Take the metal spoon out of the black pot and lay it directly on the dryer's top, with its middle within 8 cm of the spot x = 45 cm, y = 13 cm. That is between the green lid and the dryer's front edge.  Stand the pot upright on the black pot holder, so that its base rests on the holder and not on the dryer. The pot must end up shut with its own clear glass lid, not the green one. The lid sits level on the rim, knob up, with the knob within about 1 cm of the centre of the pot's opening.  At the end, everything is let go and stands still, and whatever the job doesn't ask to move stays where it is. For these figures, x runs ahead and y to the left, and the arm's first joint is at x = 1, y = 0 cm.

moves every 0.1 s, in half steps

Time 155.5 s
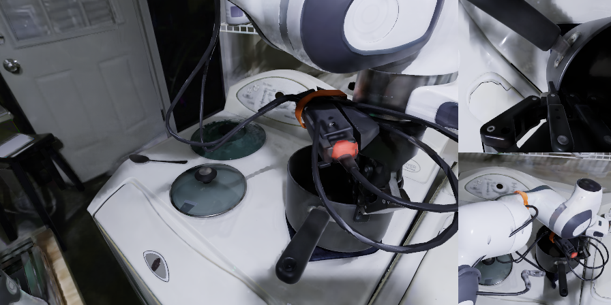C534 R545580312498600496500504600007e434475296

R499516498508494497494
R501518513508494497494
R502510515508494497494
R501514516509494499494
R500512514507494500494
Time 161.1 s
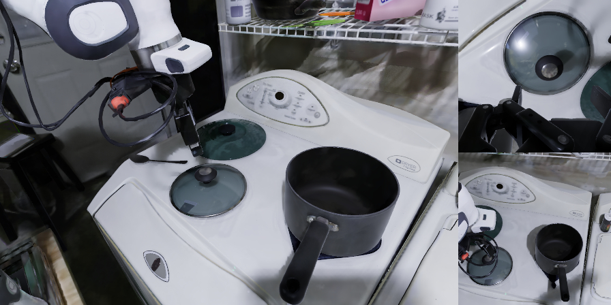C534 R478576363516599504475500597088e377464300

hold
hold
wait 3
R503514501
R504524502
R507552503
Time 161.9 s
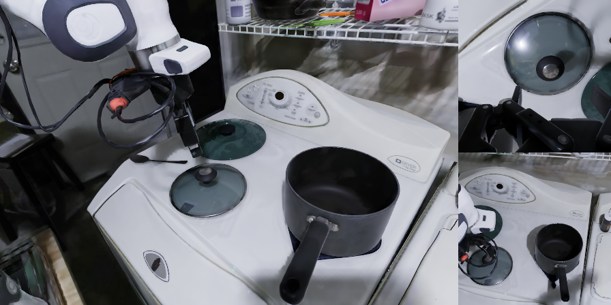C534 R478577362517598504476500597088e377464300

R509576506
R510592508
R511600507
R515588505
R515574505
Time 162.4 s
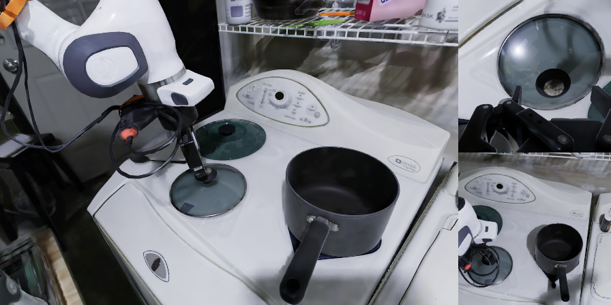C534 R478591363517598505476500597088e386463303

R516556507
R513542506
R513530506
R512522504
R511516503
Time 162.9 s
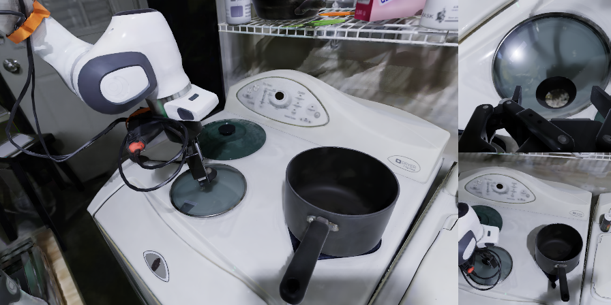C534 R479597363516599505476500597088e393463304

R509512504
R509508504
R509508504
R509506504
R509506504
R509506504
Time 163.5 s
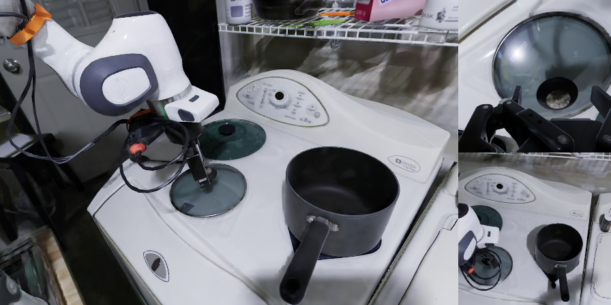C534 R479598363517599504476500597088e394463305

R508504505
R508502505
R505500504
R502498503
hold
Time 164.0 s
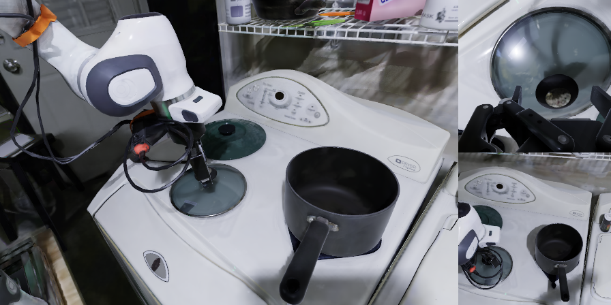C534 R480598364516599504475500597088e396463305

hold
hold
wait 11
R498500497500502500460
R498498497500502500460
R498498497500500500460
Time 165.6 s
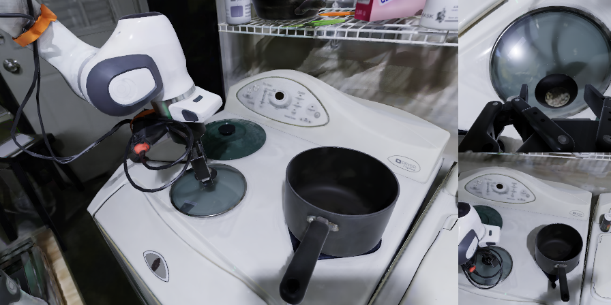C534 R480598364516599504476500597070e396463305

R498498497500500500460
R498500497500500500460
R496500498500500500460
R496484498500500500460
R498470497500500500460
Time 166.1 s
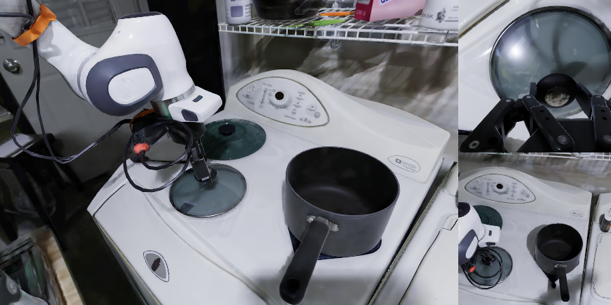C534 R480598363516599504476500597055e395463305

R499424498500500500460
R506382501
R523338499
R537308498504496495490
R562306487505494497490
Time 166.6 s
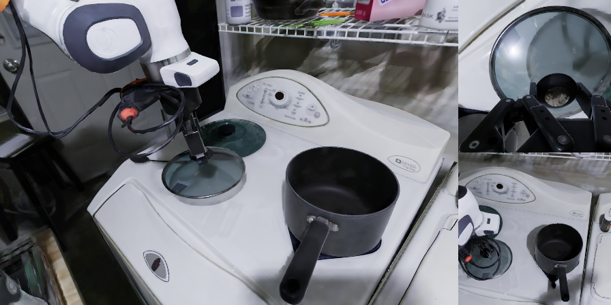C534 R481579361516599501478502598055e383463301

R582316477505494497490
R613350462506494498490
R640382452506494501490
R666424438504494502490
R685456430
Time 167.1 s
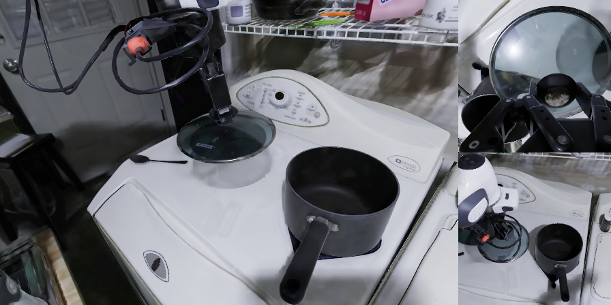C534 R498553352518598504478500598055e381463298

R697484430499494503490
R704500430498494504490
R697504437498494504490
R690504442499494503490
R660502454
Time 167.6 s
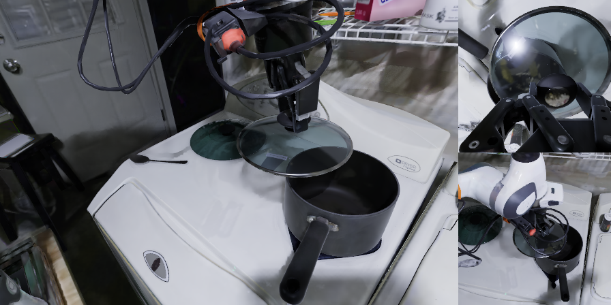C534 R527553339517599504478500598055e403464299

R635500462
R602500474
R580498480
R564498486
R553498486
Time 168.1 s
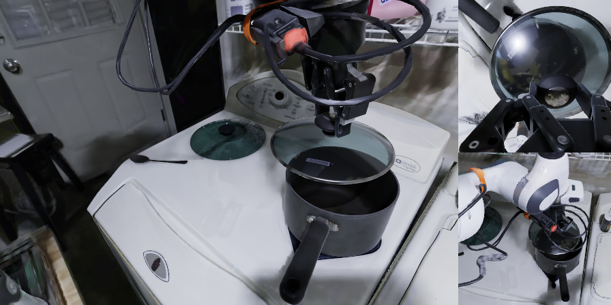C534 R539553335516599505478499597055e414466300

R544498487
R539500487
R536500487
R535502488
R530502488
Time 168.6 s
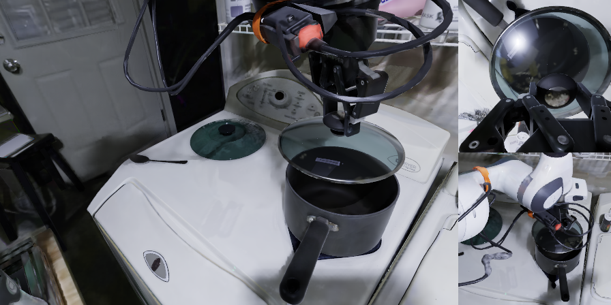C534 R542552334516599504476500597055e417467300

R522504493
R511502498
hold
R498498504
R495496503
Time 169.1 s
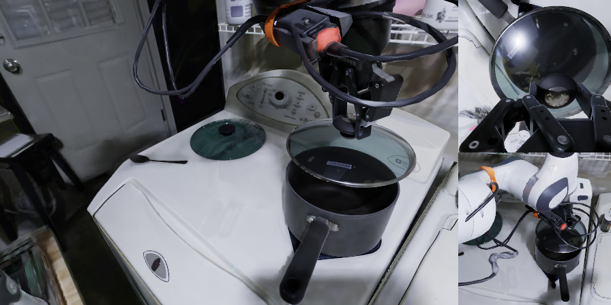C534 R545553334516599504475500597055e420468300

R494498502
R494498502
R494498502
R494498502
R494498502
R494498502
R494498499
R494498499
R494500499
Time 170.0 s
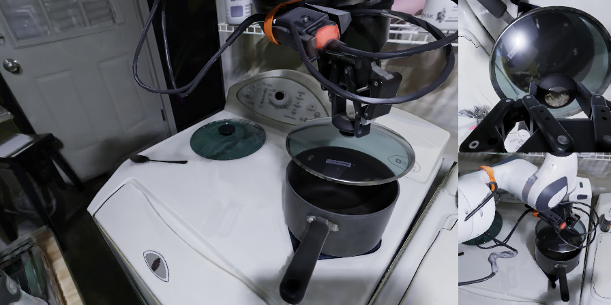C534 R544552334516599504475500597055e419468300

R496500498
R496502498
R496504498
R496504498
hold
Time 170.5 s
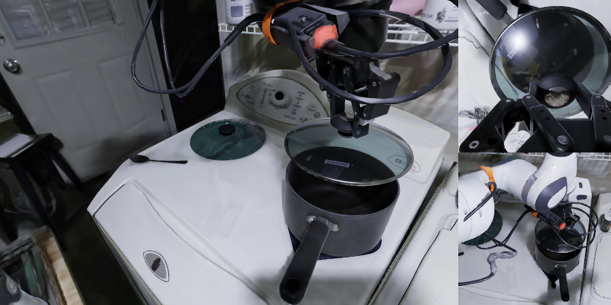C534 R544553334516599504475500597055e419468300

hold
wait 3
R504510500
R504522500
R504542500
R507558500
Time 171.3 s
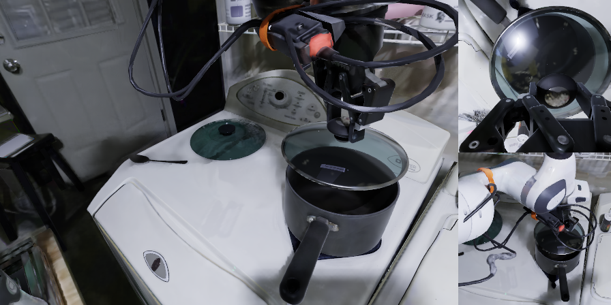C534 R542555334515599504475500597055e419468300

R510564501
R513564501
R515556502
R518546503
R518534503
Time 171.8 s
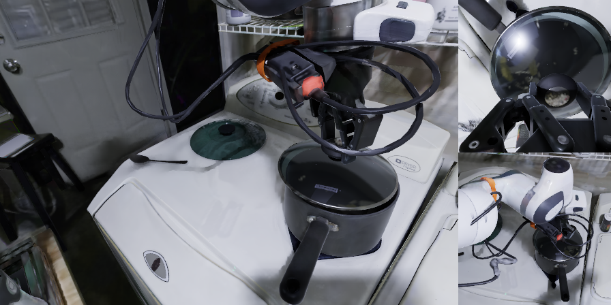C534 R541565334515599504475500597055e420468300

R518526503
R518518503
R518514503
R518510503
R518510503
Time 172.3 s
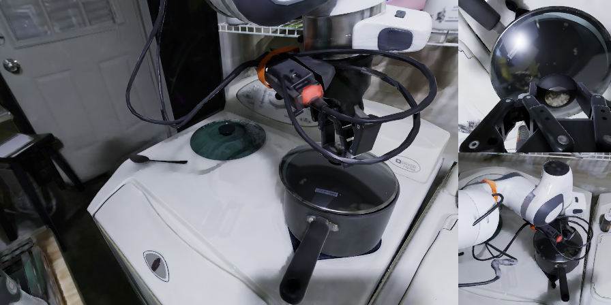C534 R542566334515599504475500597055e421468300

R515510502
R513508501
R508502502
R506500501
R506500501
R506500501
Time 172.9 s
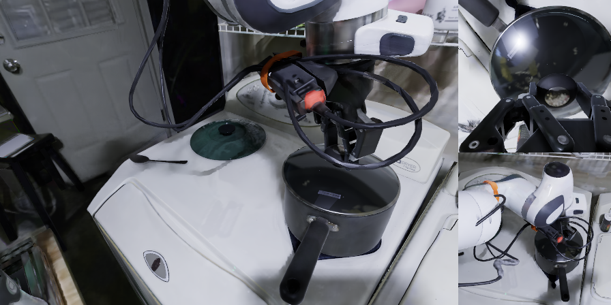C534 R543567334516599504476500597055e422469300

R506500501
hold
hold
hold
hold
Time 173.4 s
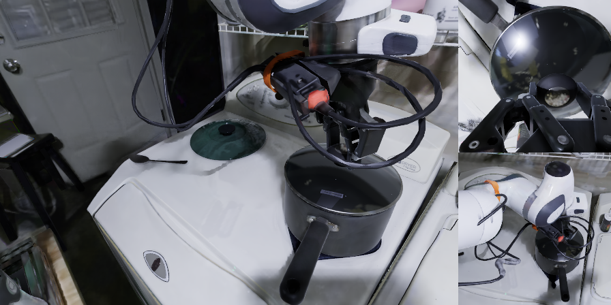C534 R544567334517599504476500597055e423469300

hold
R496500498
R496500498
R496500498
R496500498
R496500498
R496500498
R496500498
R496500498
R496500498
R496500498498500501534
R496498498498500501534
R497498499498500501534
R494500502501500502525
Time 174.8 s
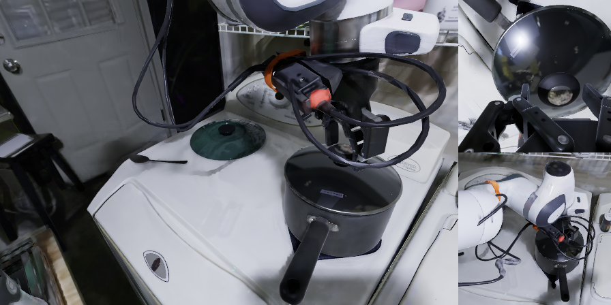C534 R545567333517598504476500597076e423469300

R493488504501500502516
R492476505501500502507
R490440504
R488406503
R486386504
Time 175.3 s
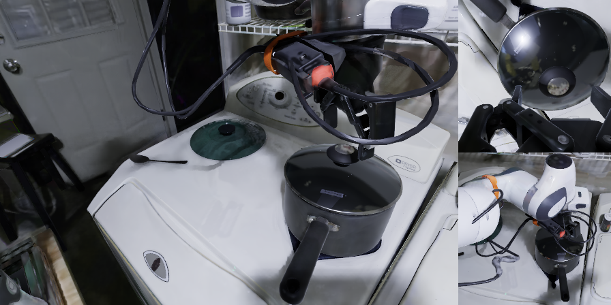C534 R544559333516599503476501597088e421468300

R484380505
R485402507
R488426510
R491454513
R494472513507498503500
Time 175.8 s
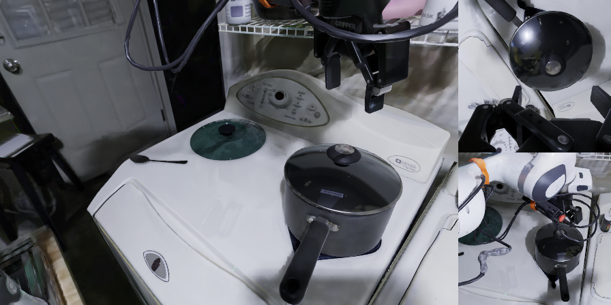C534 R542542332517598502476503597088e415466299

R497484514507498503500
R497490514507498503500
R499494513506498501500
R499498513506498501500
R497500514506498501500
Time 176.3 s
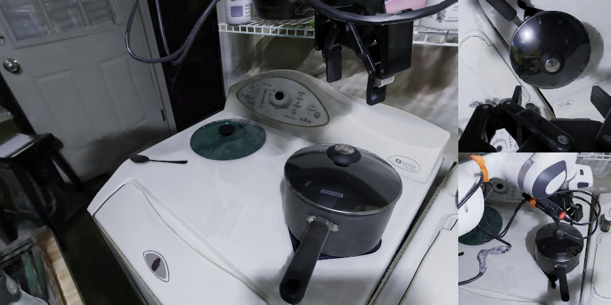C534 R542540332517599502476503597088e415466299

R496502512506498501500
R496502512506498501500
R497502511
R497502507
hold
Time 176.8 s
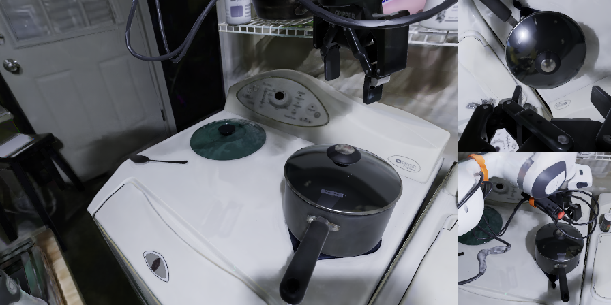C534 R542540333517599504477500597088e415466299

hold
hold
hold
hold
hold
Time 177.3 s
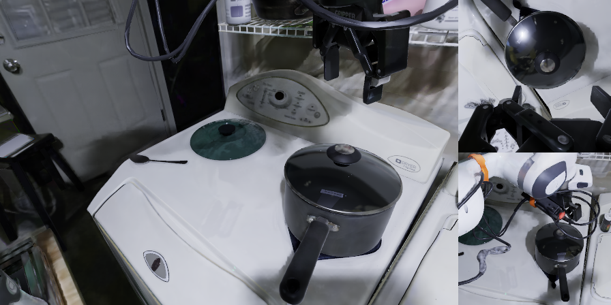C534 R542540333516599504475500597088e415466299

hold
hold
hold
hold
hold
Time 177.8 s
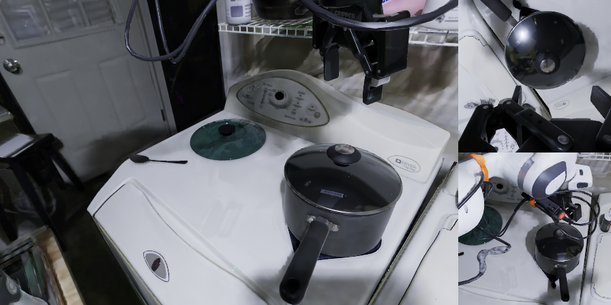C534 R542540333516599504475500597088e415466299

hold
hold
hold
hold
hold
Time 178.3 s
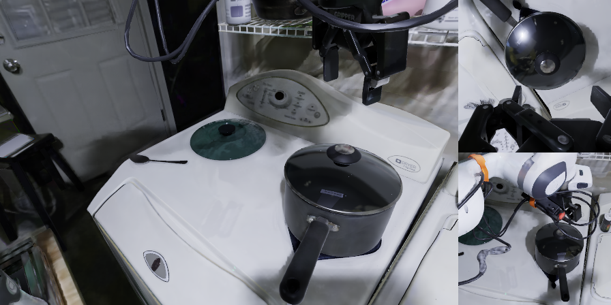C534 R542540333516599504475500597088e415466299

done
